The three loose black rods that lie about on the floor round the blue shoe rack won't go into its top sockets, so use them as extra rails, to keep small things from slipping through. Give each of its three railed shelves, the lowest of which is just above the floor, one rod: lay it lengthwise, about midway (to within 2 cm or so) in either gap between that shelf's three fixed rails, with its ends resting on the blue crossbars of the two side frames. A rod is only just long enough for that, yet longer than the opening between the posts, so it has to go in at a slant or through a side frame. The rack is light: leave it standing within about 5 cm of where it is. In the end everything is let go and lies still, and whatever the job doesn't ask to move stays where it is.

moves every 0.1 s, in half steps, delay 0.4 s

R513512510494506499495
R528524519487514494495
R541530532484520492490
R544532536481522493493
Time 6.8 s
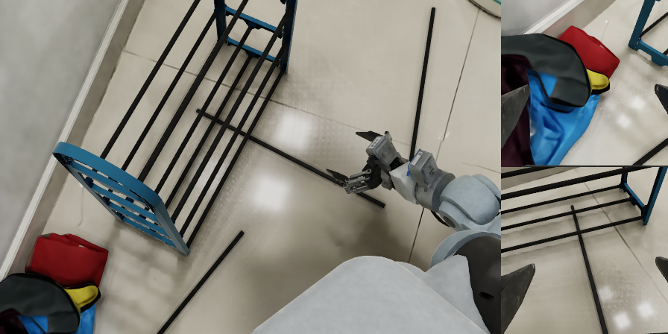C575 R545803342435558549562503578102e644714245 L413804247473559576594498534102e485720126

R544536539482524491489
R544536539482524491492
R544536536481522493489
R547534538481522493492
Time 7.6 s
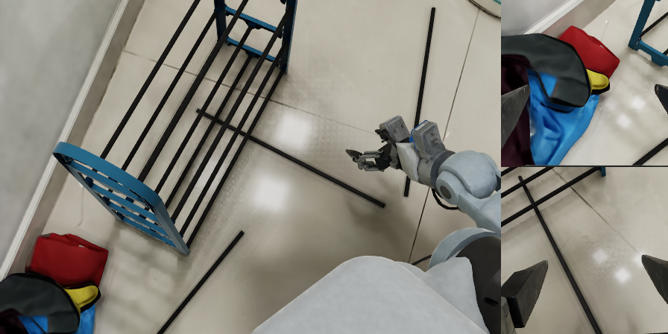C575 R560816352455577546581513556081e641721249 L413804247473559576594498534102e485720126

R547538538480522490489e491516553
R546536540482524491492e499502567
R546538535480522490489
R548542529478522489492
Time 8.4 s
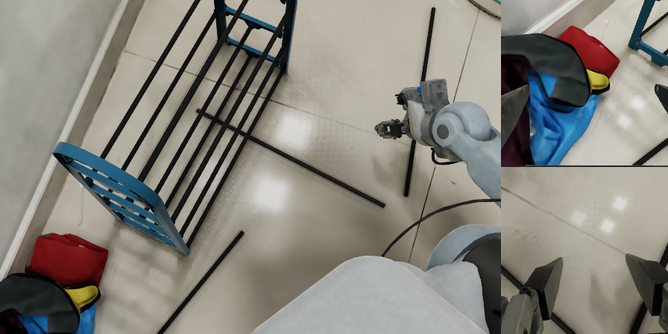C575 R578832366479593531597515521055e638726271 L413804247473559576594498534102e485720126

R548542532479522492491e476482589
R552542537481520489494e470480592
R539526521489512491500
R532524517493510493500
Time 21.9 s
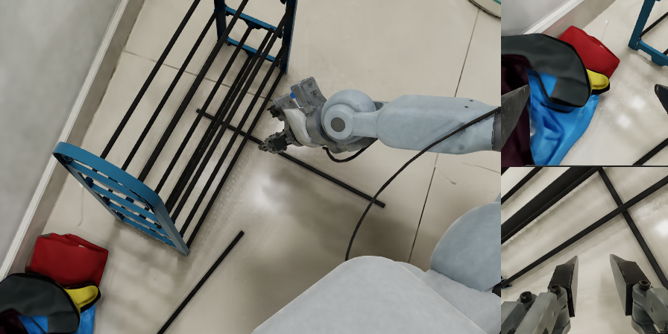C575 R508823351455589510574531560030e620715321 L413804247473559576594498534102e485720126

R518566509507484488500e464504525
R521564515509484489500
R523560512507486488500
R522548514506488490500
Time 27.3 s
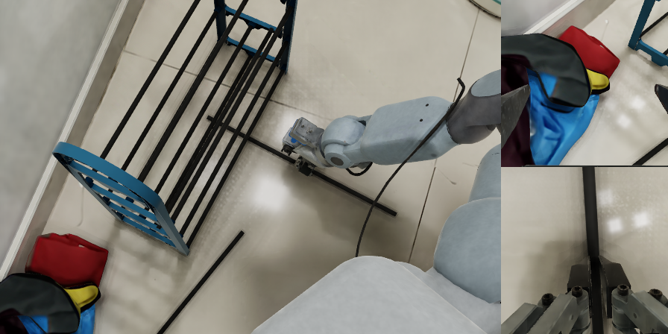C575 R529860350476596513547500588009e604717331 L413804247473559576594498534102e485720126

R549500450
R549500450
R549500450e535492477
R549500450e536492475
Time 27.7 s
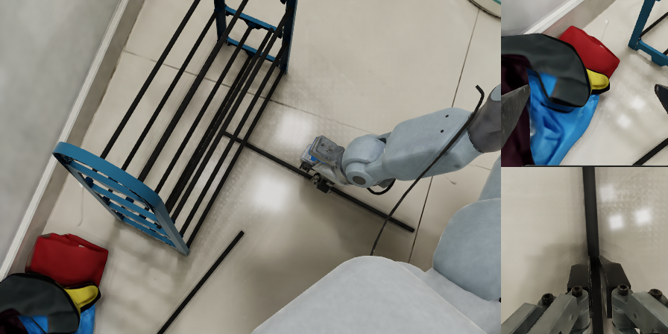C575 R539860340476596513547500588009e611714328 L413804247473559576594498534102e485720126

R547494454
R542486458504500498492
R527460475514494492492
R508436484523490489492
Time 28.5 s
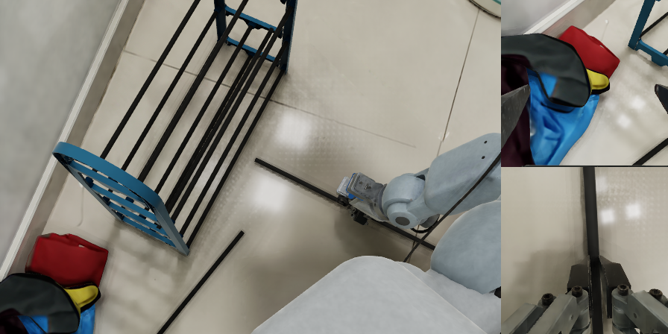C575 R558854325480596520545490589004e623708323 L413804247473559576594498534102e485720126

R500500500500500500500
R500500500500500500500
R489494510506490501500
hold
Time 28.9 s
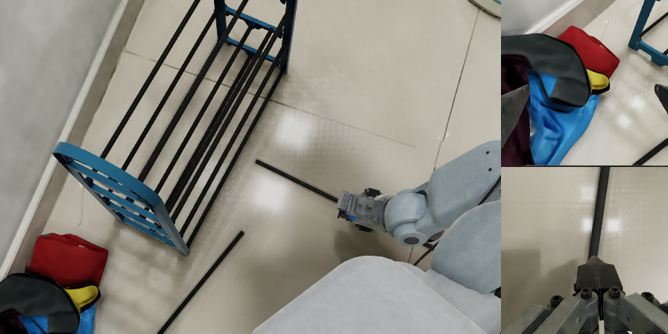C575 R558850323479594528522477595000e624707323 L413804247473559576594498534102e485720126

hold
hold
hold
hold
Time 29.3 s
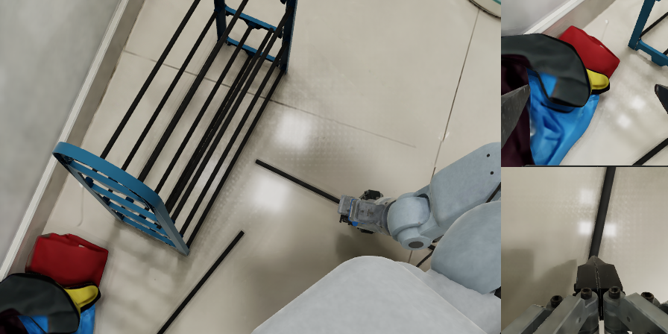C575 R558850322478593528519475595000e624707323 L413804247473559576594498534102e485720126

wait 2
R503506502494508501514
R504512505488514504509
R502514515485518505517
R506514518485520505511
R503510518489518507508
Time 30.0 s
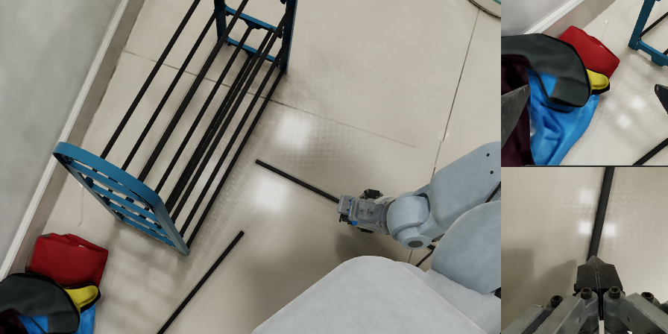C575 R558850322478594528520477595001e624706323 L413804247473559576594498534102e485720126

R504510517490516505515
R505512515489514503513
R504512512488514504509
R502510515491514504500
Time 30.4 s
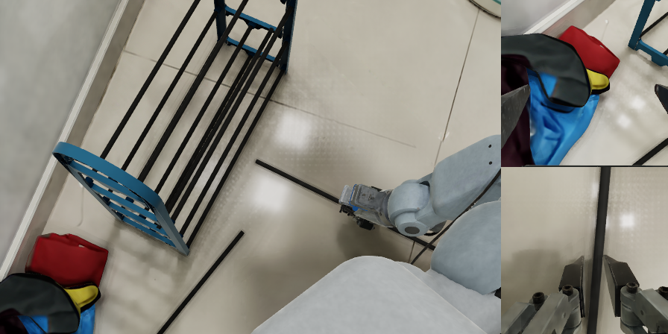C575 R559853322478596519533489594019e624706323 L413804247473559576594498534102e485720126

R502506513497508501500
R499502509
R495500504
R498500503
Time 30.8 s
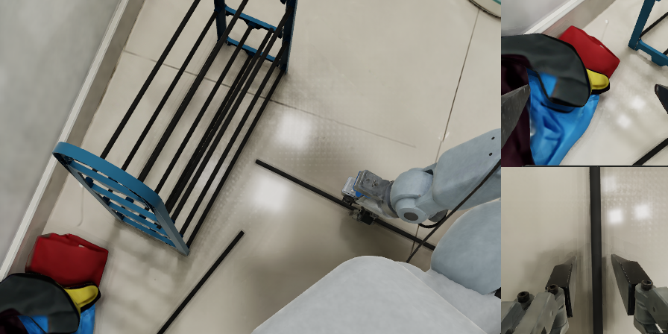C575 R560856323477597512543499590032e624705323 L413804247473559576594498534102e485720126

R498500503
R498500503
R498500503
hold
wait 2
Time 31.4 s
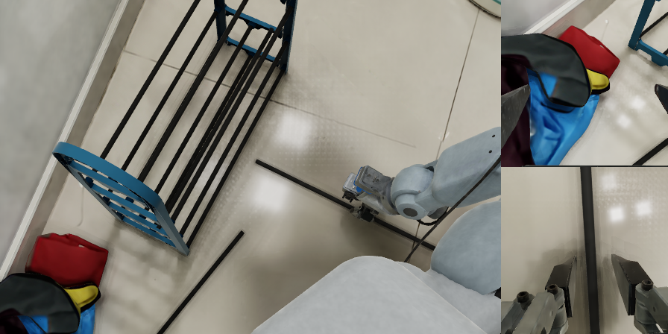C575 R560856325477597512545500589032e624705323 L413804247473559576594498534102e485720126

hold
R498506499
R499512497
R500512496
R502512497
R502514497
R504510498
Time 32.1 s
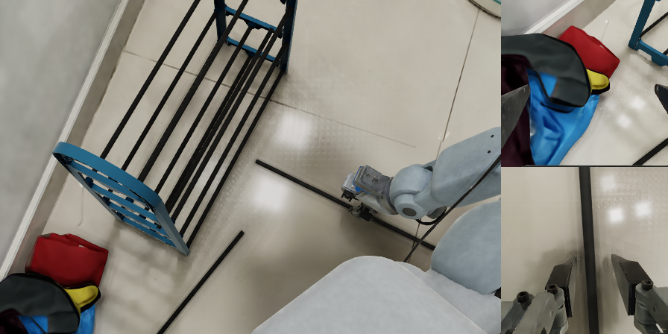C575 R560857325477596512545499589032e624706323 L413804247473559576594498534102e485720126

R504508498
R503510495
R501510494
R503510495
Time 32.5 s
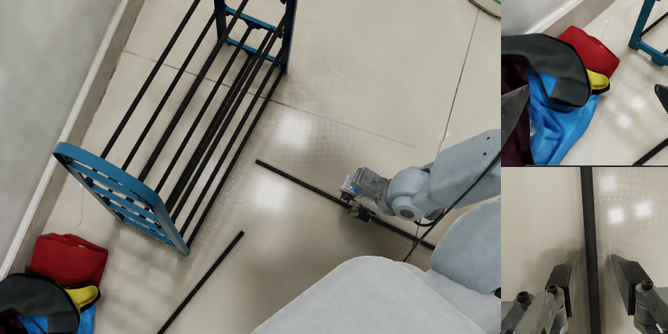C575 R559859325477596513545499589032e623708323 L413804247473559576594498534102e485720126

R500500500
R500500500
hold
hold
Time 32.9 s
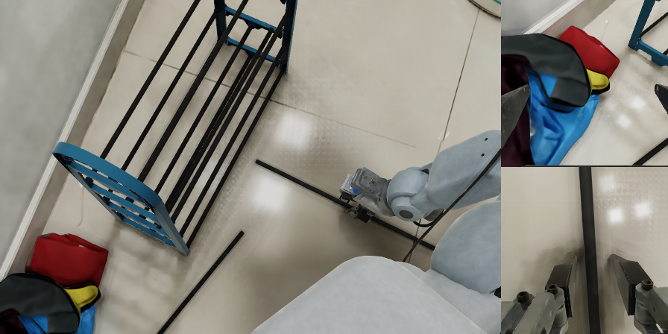C575 R559860325477596513545499589032e622709323 L413804247473559576594498534102e485720126

R500500500500500500468
R500500500500500500468
R500500500500500500480
R500500500502500501492
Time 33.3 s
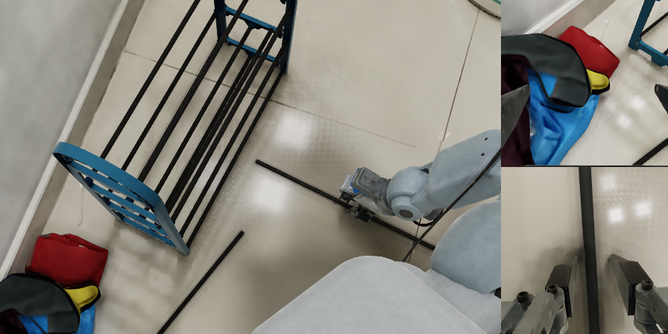C575 R559860325477596513545499589032e622709323 L413804247473559576594498534102e485720126

R500478500509500496492
R501454498516498493492
R496452488516486493492
R496464488519476493492
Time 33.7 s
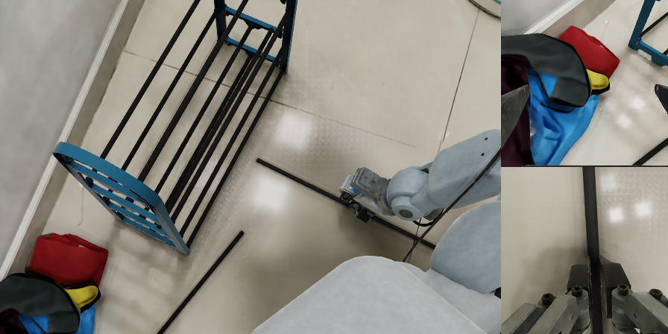C575 R559860325477596513545499589009e622709323 L413804247473559576594498534102e485720126

R497482489519472493492
R499494490515468495492
R500500493514468497492
R500502496515468495492
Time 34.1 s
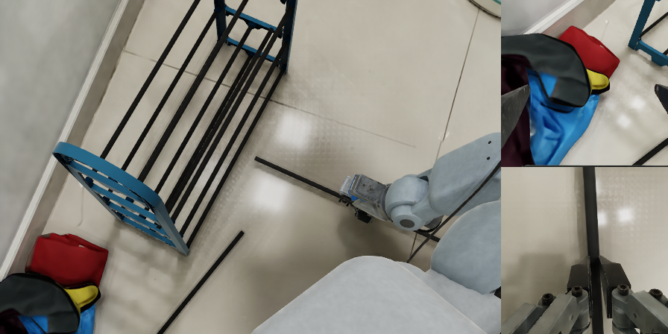C575 R559853326480595523539486591009e624706323 L413804247473559576594498534102e485720126

R496502500517468496492
R489500503517468499492e500510496
R483502508517468499492e499512494
R478504510517470499492
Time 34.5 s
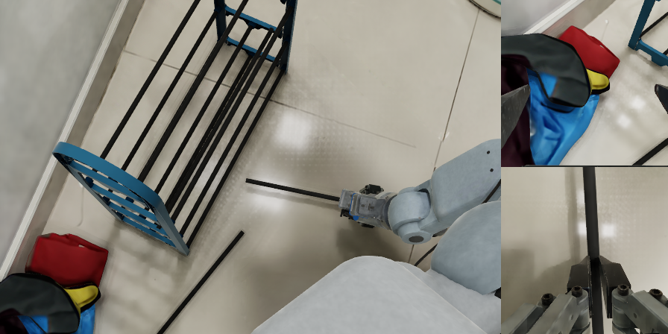C575 R558851326477593530516473595009e624707323 L413804247473559576594498534102e485720126

R466502517518470502492
R464502520520470503492
R457500528520470505492
R452502529518470504492
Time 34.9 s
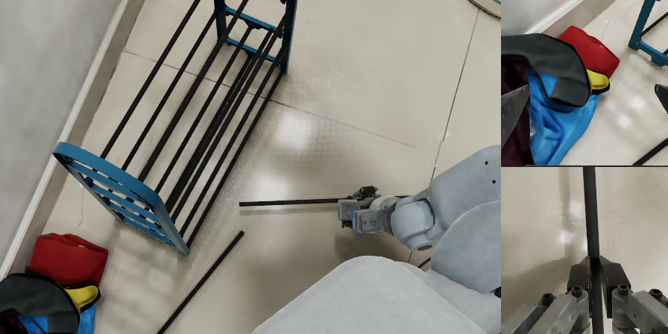C575 R555851327470589536493461592009e622709323 L413804247473559576594498534102e485720126

R448502531520470505492
R445502532519470507492
R450502532518470509492
R448502536518470509492e484518500
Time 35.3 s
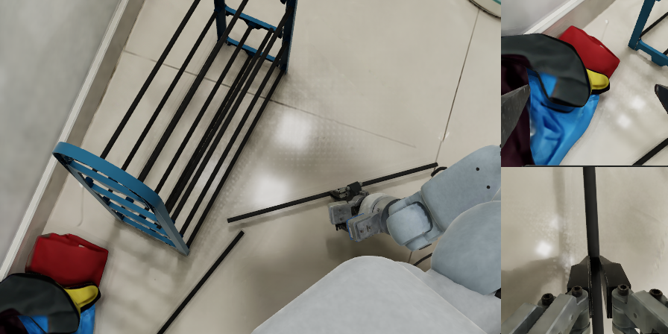C575 R545851332459582540475448581009e619712324 L413804247473559576594498534102e485720126

R450498535518470509492e487516499
R450492535517472510492
R475494522510484506492
R472480523509484508492
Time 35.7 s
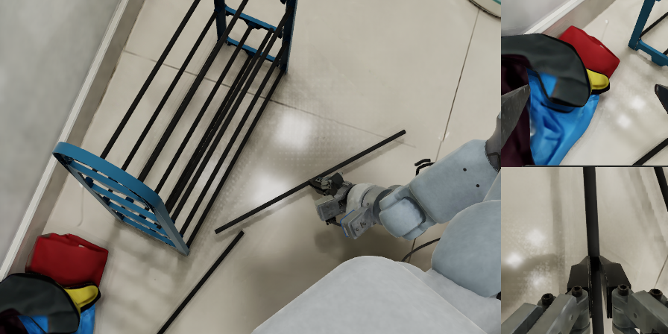C575 R533850338445574540461435566009e614715326 L413804247473559576594498534102e485720126

R456466522512474512492
R457462532513476513492
R468472525511482509492
R486488508504490505492
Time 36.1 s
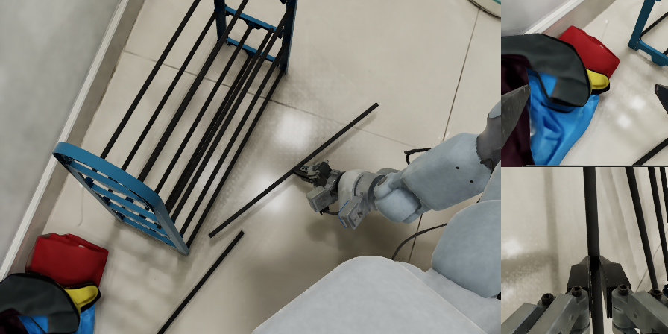C575 R524849344434566536456427552009e611717326 L413804247473559576594498534102e485720126

R494496501
R502502497
R500500496
R501500494
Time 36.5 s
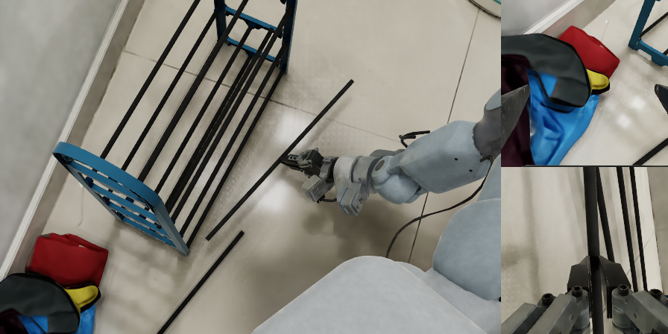C575 R516842349425558531455420539009e610716329 L413804247473559576594498534102e485720126

R500500496
hold
hold
R478502505
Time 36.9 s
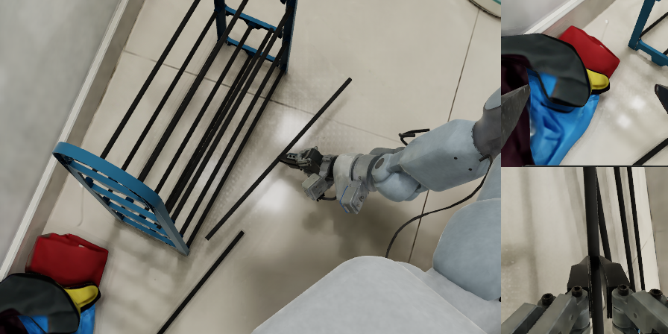C575 R516842349424558530455420539009e609716329 L413804247473559576594498534102e485720126

R456504515
R438502525
R435500533
R435502526
R433502518501498498492
R438502497
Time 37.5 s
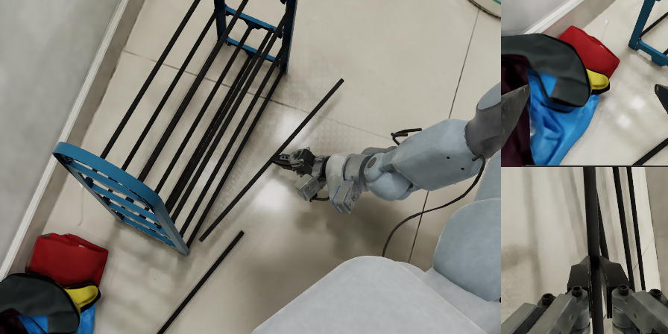C575 R510843349424558529454420539009e606717329 L413804247473559576594498534102e485720126

R445500487502498501492e480520495
R447502475500494500492e481522493
R449504476500492500492
R448504496500484500492
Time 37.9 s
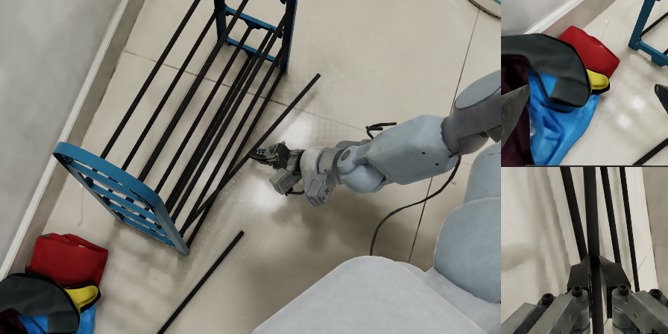C575 R497844352424558528453420538009e599721331 L413804247473559576594498534102e485720126

R449504514500478500492
R473502525503488499492
R493506531503492499492
R501510529501488498492
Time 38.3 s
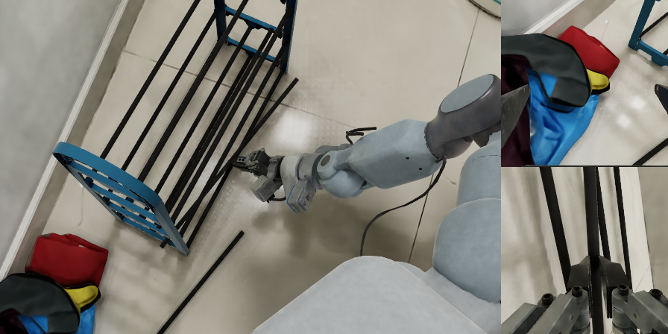C575 R486844346422558523451420536009e594724331 L413804247473559576594498534102e485720126

R500506538501492498492
R503506533
R506510520501498498492
R506510518
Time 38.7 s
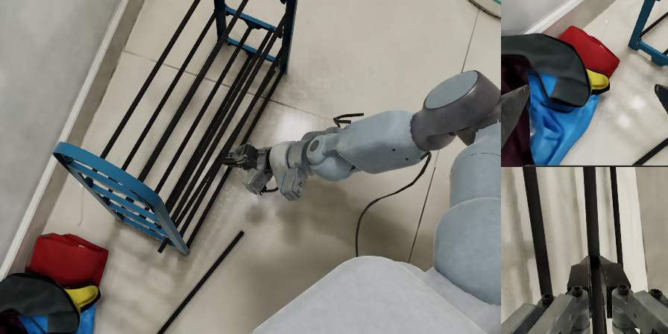C575 R480845349419558514448420530009e589725332 L413804247473559576594498534102e485720126

R504508517
R502504513
R502508508
R501512506
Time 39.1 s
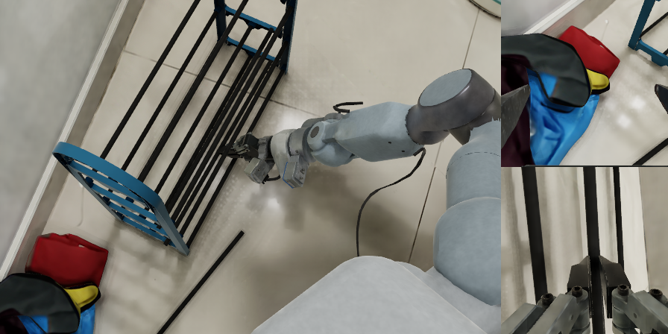C575 R481846354420558512447420528009e587725333 L413804247473559576594498534102e485720126

R502516504
R503510502
R503504502
hold
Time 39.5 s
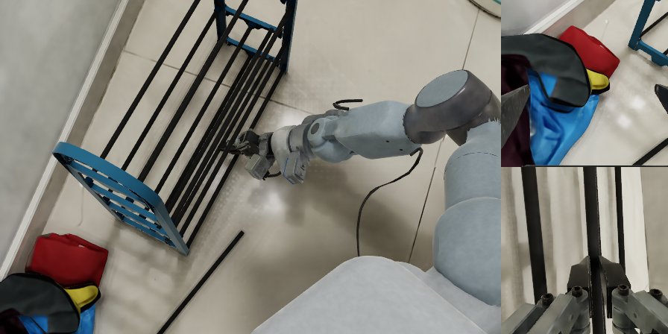C575 R481847356419558512447420528009e585725333 L413804247473559576594498534102e485720126

hold
R502502501500498500517
R502502501500498500517
R520486491500500500514
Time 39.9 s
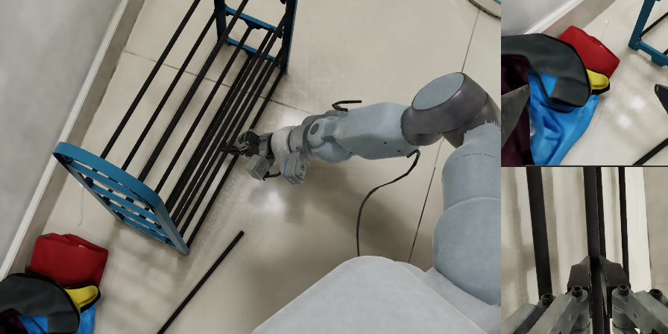C575 R481849356419558512447420528009e585726332 L413804247473559576594498534102e485720126

R535468477
R542466462498500496500
R534468448494500494500
R521478431490502489500
R514490427489502487500
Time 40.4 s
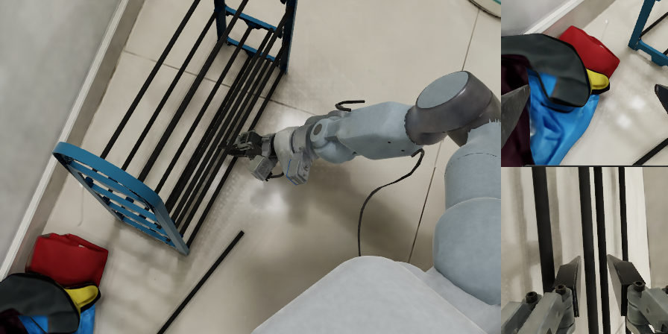C575 R484847355420558512446420528025e587725333 L413804247473559576594498534102e485720126

R501492421488502485500
R504498425487504483500
R502498424488502485505e516500493
R504498425488502485505e512504491
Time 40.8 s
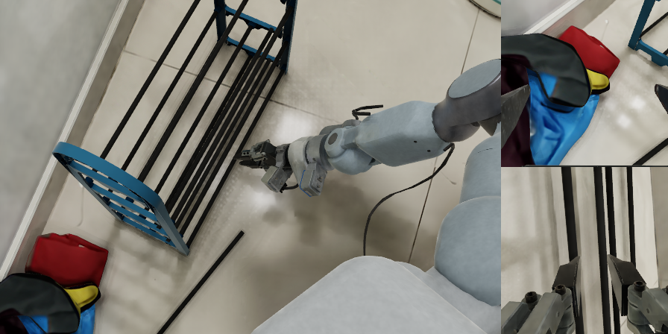C575 R492843346424564511441425531025e597718334 L413804247473559576594498534102e485720126

R500498427487504483505
R493498428487504483500
R481496427487504483500
R477496430485504482500
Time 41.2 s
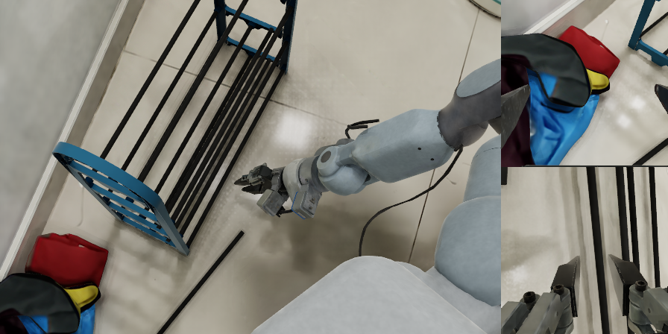C575 R494844330433574507433436539028e599716334 L413804247473559576594498534102e485720126

R466494432487504483500
R463496438487504483500
R456496438485504482500e452532494
R453498446487504483500e446534493
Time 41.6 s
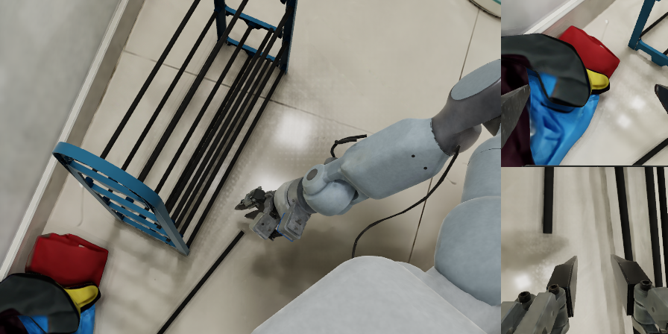C575 R494845316445584502427451547031e596718334 L413804247473559576594498534102e485720126

R450500448487506483500
R452504452488504481500
R447504456490504482500
R452510456488506481500
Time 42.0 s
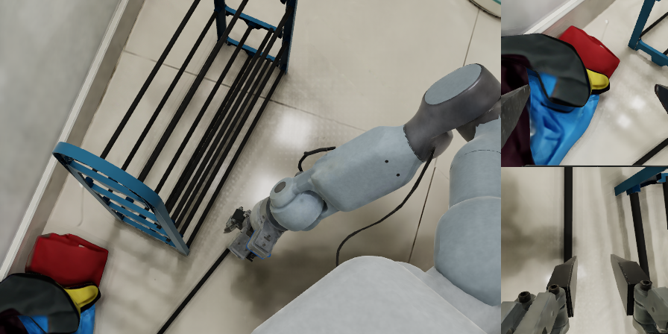C575 R487845302458591495422467554031e587723334 L413804247473559576594498534102e485720126

R463520461489504484500
R472524473493504489500
R482524480495504490500
R489514487497502493500
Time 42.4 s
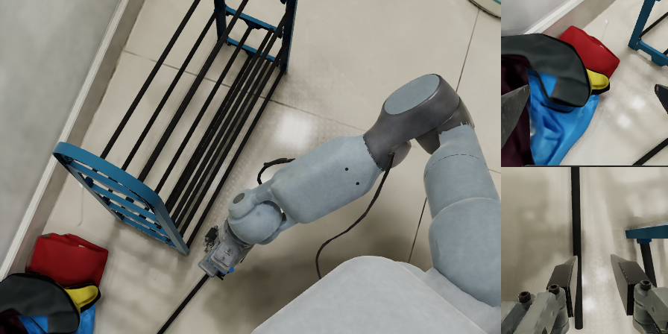C575 R478846290472595487420484559031e572729332 L413804247473559576594498534102e485720126

R494514491498502496500
R496518491
R495516485498502496500
R495512490
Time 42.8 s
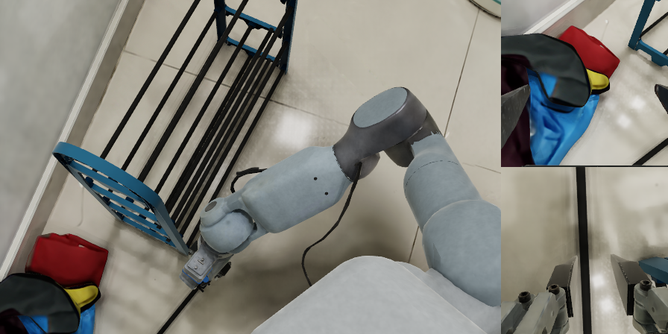C575 R473850283479596482421494561031e561733328 L413804247473559576594498534102e485720126

R494512491498500496500
R497512493
R496510491497502498500
R499512490
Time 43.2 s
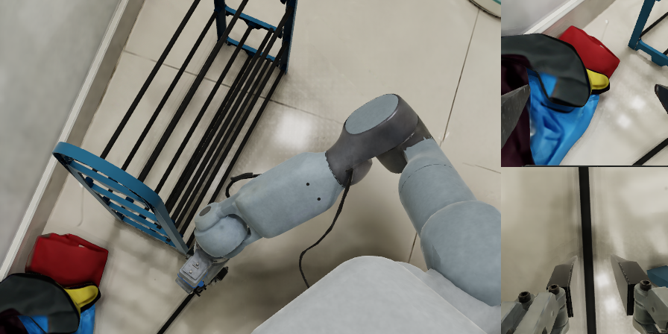C575 R472853281481596482421497561031e559735326 L413804247473559576594498534102e485720126

R497508493
R497502498e487496502
Re491494504
R496500502
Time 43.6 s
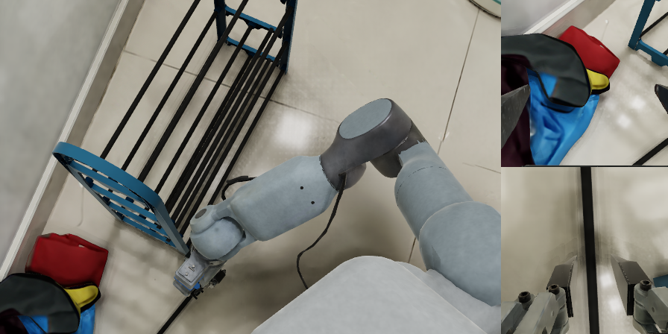C575 R472855279483597480422499562031e556736325 L413804247473559576594498534102e485720126

hold
hold
hold
hold
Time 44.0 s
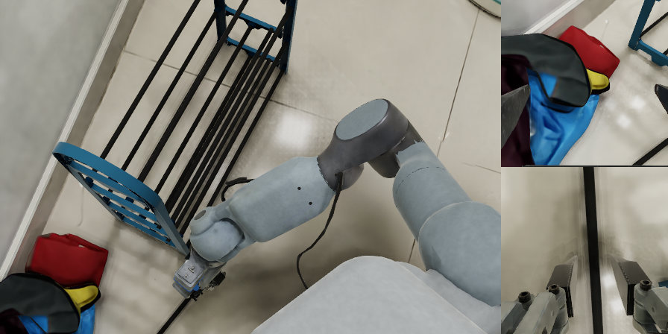C575 R472856278483596480422500562031e555736325 L413804247473559576594498534102e485720126

R499506502
R499512502
R502514501501500498500
R504514498
R504516498
R504512498
R503510499
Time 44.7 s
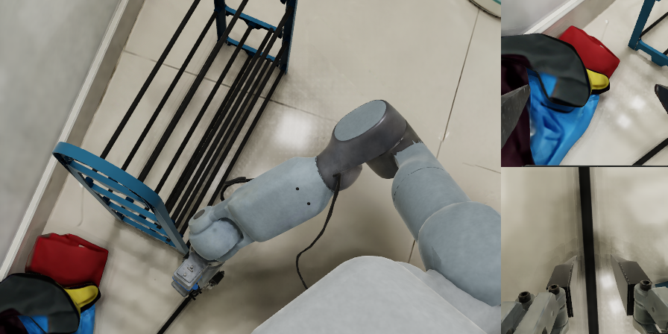C575 R471857279483596480422499562031e555736324 L413804247473559576594498534102e485720126

R501510498
R504512498
R504512498
R504512498e491498499
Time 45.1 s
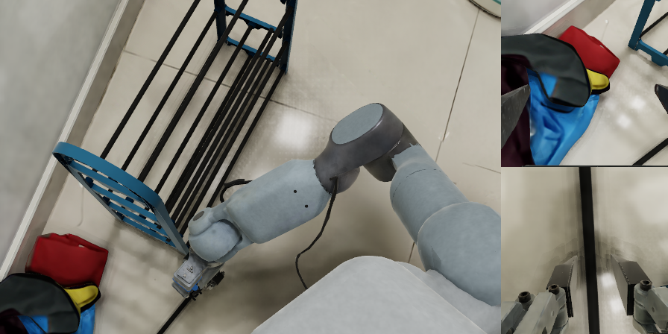C575 R471859279484597480422500562031e554737323 L413804247473559576594498534102e485720126

R500500500
R500500500
hold
hold
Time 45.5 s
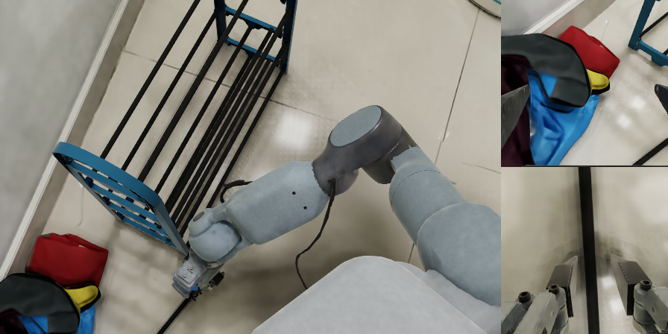C575 R470860278483597480422499562031e553738323 L413804247473559576594498534102e485720126

R503500499500500500469
R503502499500500500469
R501502498500500500481
R500502500500500500492
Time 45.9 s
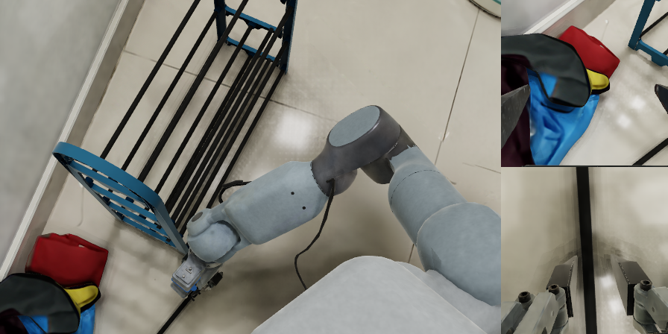C575 R470860278483597480422499562031e553738323 L413804247473559576594498534102e485720126

R502474504505500508492
R504448505509500512492
R515422521509496515492
R517406541511490521492
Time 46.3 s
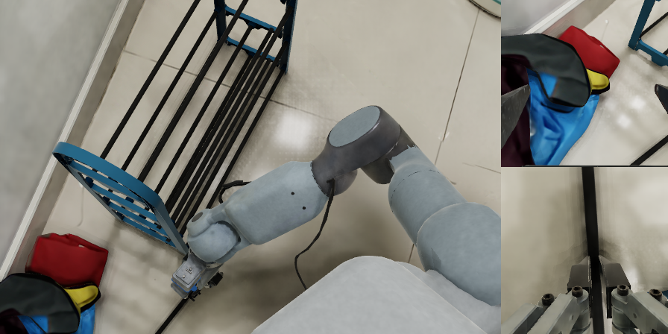C575 R470860278484597480421499562009e554737323 L413804247473559576594498534102e485720126

R530410565512490519492
R540416562509488515492
R539418563509488515492
R536418567508488517492
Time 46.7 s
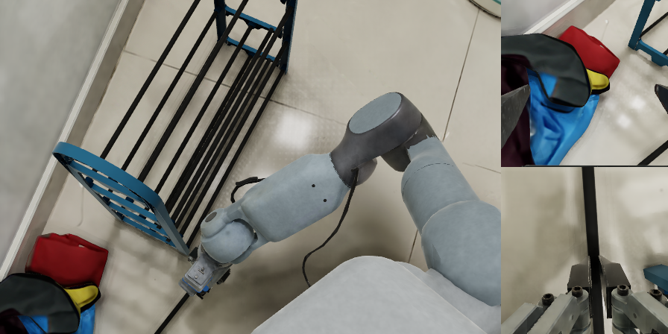C575 R473850283476596486421488561009e563733328 L413804247473559576594498534102e485720126

R539418566508488517492
R540418569509488515492
R539420566507488516492
R540420569507488516492
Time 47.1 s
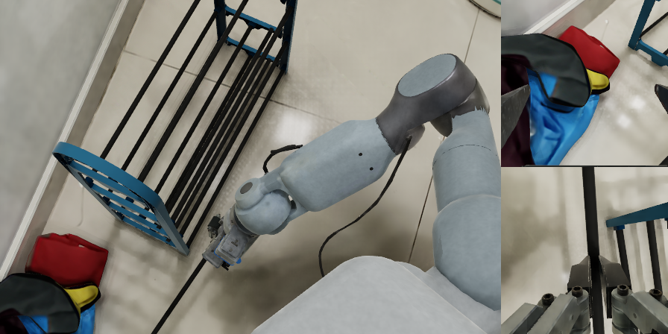C575 R481833298465593492419475553009e580719338 L413804247473559576594498534102e485720126

R542422573509490515492
R539420571509490515492
R540422569507488516492
R541422572507490516492e584450455
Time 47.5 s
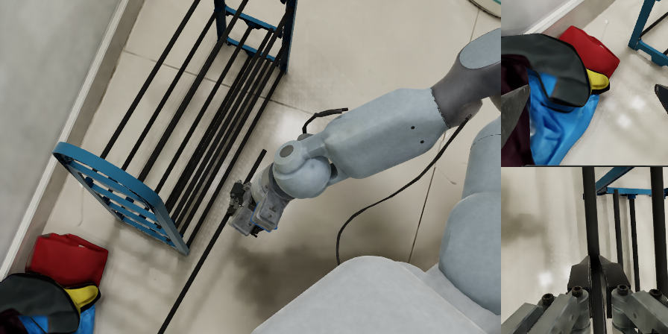C575 R490817313455589494419462544009e598703340 L413804247473559576594498534102e485720126

R541420579508492517492e580456450
R538420575507490519492
R539422578506490518492
R538420584508492517492
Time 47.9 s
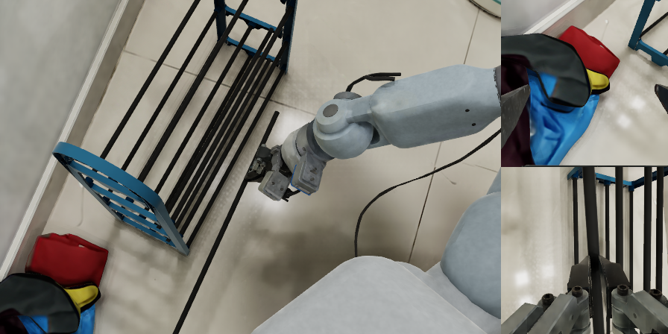C575 R499801328446584495420451535009e616689335 L413804247473559576594498534102e485720126

R539420585508492517492
R539420582506490518492
R535432577507494516492
R531442568506496513492
